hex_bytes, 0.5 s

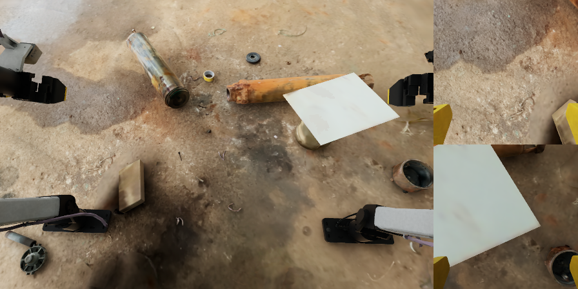R 474 437 341, 1 89 45, 100 1 -4, 94. L -453 447 378, 5 89 45, 99 1 -14, 94. Camera 744, -1 89 45, 100 1 0

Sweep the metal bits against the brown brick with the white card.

8008008008008008000008ABB0A85976D96BAE91D5
